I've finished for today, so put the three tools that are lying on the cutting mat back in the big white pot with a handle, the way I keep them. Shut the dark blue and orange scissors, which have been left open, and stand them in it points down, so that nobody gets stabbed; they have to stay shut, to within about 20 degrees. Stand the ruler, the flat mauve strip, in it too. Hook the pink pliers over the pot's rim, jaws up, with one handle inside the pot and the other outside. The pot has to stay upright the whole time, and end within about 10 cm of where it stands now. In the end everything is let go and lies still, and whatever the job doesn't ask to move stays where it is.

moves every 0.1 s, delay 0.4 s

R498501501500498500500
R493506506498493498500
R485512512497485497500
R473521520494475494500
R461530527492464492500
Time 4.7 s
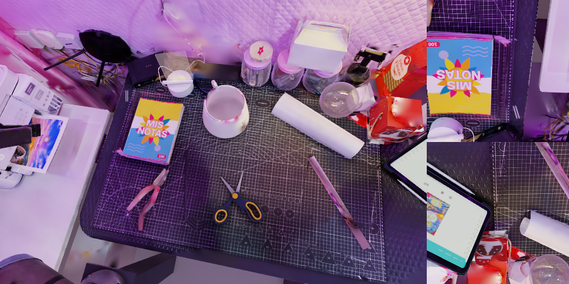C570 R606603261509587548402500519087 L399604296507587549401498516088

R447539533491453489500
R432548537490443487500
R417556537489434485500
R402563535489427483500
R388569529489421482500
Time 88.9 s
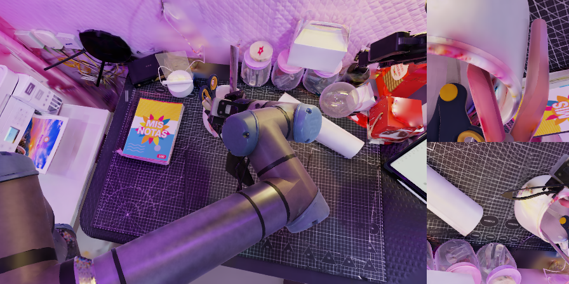C570 R564603321463584538407465487046 L484664331435561545442499418031

L500504500
L500503500
L500500500
L500500500
hold
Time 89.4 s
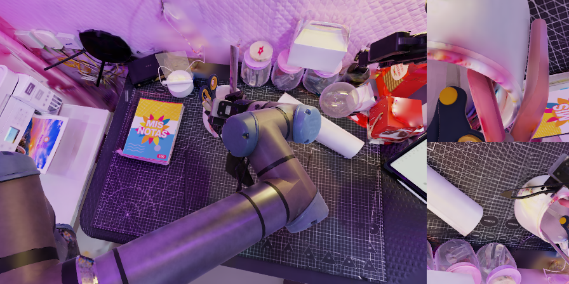C570 R564603321463584538407465487046 L484665331435561545442499418031

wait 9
L501500500501500500530
L501500500501500500530
L501500500501500500530
L501500500500500500530
L501500499500500500530
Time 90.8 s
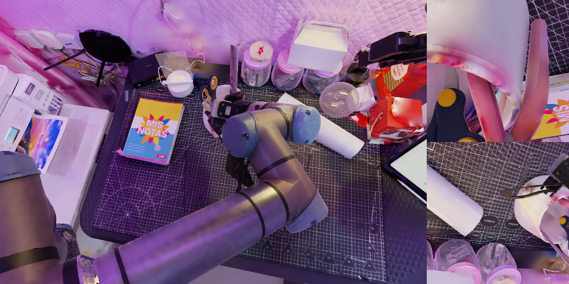C570 R564603321463584538407465487046 L484666331435561545442499418031

L500500499500500500515
hold
hold
hold
hold
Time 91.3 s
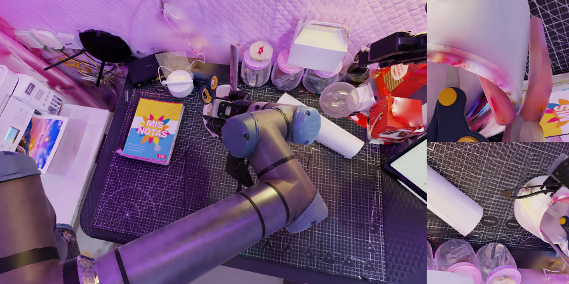C570 R564603321463584538407465487046 L484666331435561546442500418061

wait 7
L504496497
L509492494
L519483487
L528474482
L532467479
L533463478
L532461478
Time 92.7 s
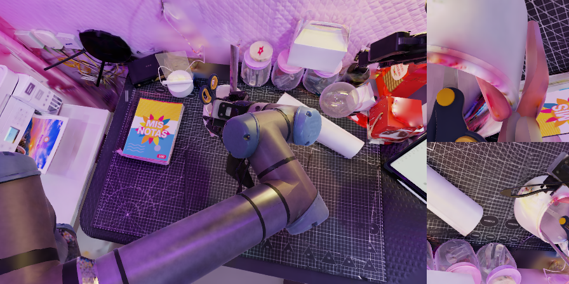C570 R564603321463584538407465487046 L485665330435561545443499418061

L531461479
L533456478
L536450476
L532454478
L528459481
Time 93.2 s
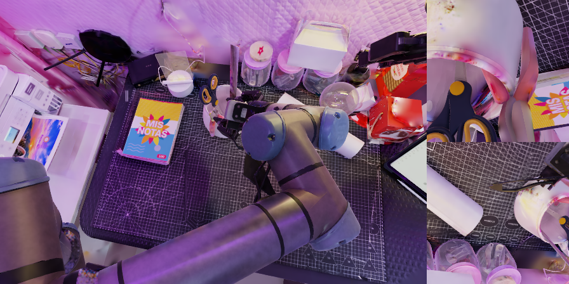C570 R564603321463584538407465487046 L494654324435561545443500418061

L519472487
L512483492
L507492495
L504497498
L503499499
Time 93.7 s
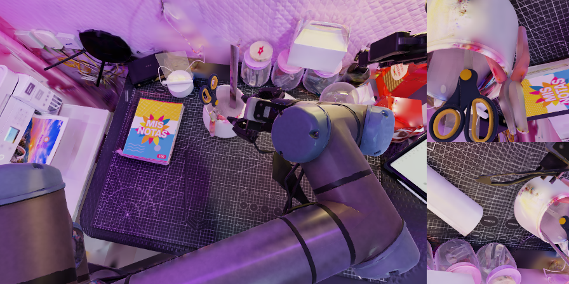C570 R564603321463584538407465487046 L504640318435561545443500418061

L502500500
hold
hold
hold
hold
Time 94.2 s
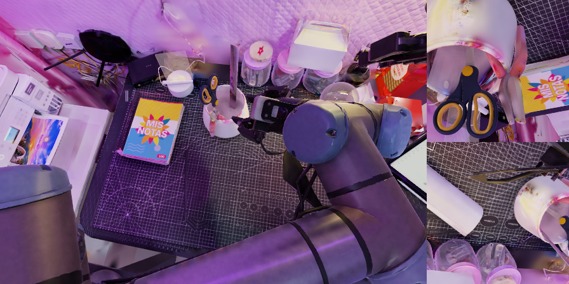C570 R564603321463584538407465487046 L505638317435561545443500418061

hold
hold
hold
hold
hold
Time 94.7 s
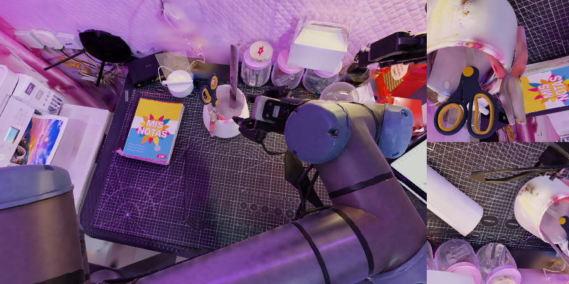C570 R564603321463584538407465487046 L506638317435561545442500418061

hold
hold
hold
hold
hold
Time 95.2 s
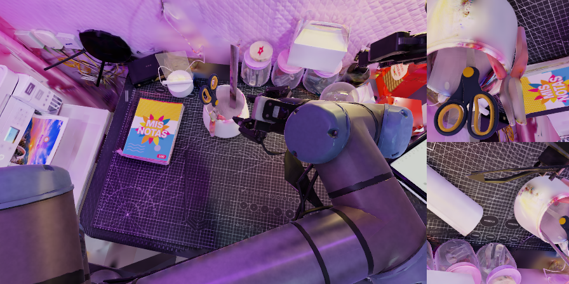C570 R564603321463584538407465487046 L505638317435561545443500418061

hold
hold
hold
hold
hold
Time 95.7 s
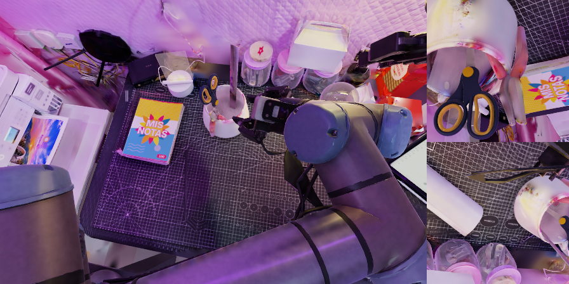C570 R564603321463584538407465487046 L505638317435561545442500418061

done
